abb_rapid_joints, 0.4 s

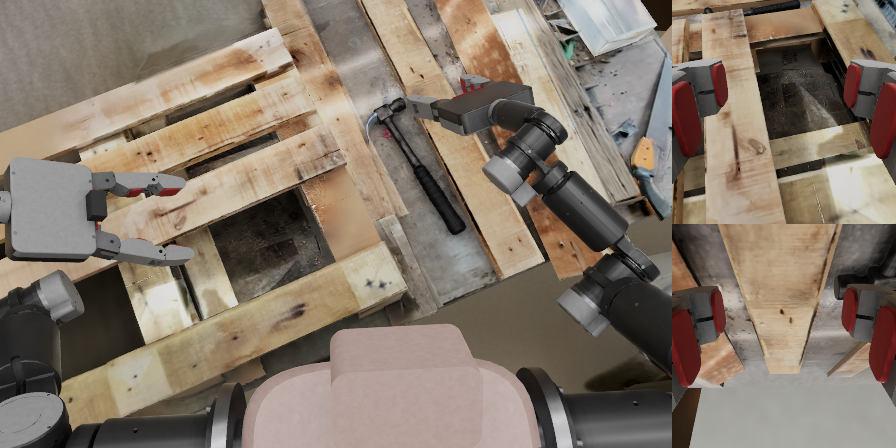R joints -54 98 -133 70 3 -65 26, 685 -195 66, 60 22 -77, -32 95 2, 106. L joints -131 -68 72 -104 -85 130 41, 368 301 243, 10 -76 -64, -99 -12 -2, 106. Camera 34 49 1213, 31 -1 -95, -5 -100 -1
T_ROB_R: MoveAbsJ [-53.7,97.5,-132.9,69.9,2.7,-65.4,26.3], vmax, fine, tool0;
T_ROB_R: g_MoveTo 106.0;
T_ROB_L: MoveAbsJ [-130.8,-67.7,72.1,-103.7,-84.5,130.1,40.5], vmax, fine, tool0;
T_ROB_L: g_MoveTo 106.0;

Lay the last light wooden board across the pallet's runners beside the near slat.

T_ROB_R: MoveAbsJ [-54.4,97.9,-133.1,67.0,1.6,-62.4,26.8], vmax, fine, tool0;
